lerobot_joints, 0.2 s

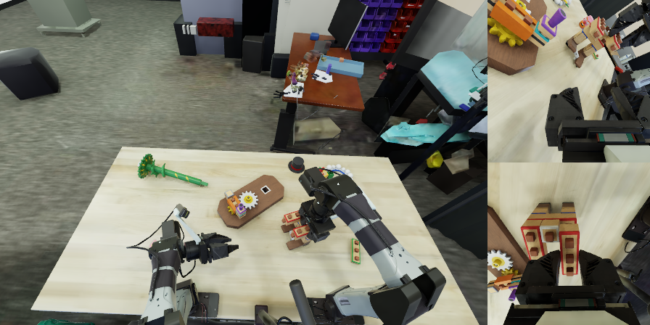R joints 24 84 85 -91 1 93, 218 -149 164, 0 -1 -100, -94 -35 1, 31. L joints 19 56 26 -56 75 37, 176 116 135, 34 -90 -26, -53 -41 74, 57. Camera -58 76 865, 63 1 -78, 4 -100 2
{"right_j1.pos": 23.6, "right_j2.pos": 84.3, "right_j3.pos": 84.7, "right_j4.pos": -90.6, "right_j5.pos": 0.7, "right_j6.pos": 93.3, "right_grip.pos": 34, "left_j1.pos": 19.3, "left_j2.pos": 56.0, "left_j3.pos": 25.6, "left_j4.pos": -56.1, "left_j5.pos": 74.7, "left_j6.pos": 36.8, "left_grip.pos": 61}

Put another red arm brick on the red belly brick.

{"right_j1.pos": 23.6, "right_j2.pos": 84.3, "right_j3.pos": 83.6, "right_j4.pos": -89.8, "right_j5.pos": 0.7, "right_j6.pos": 93.5, "right_grip.pos": 0, "left_j1.pos": 19.3, "left_j2.pos": 56.0, "left_j3.pos": 25.6, "left_j4.pos": -56.1, "left_j5.pos": 74.7, "left_j6.pos": 36.8, "left_grip.pos": 62}
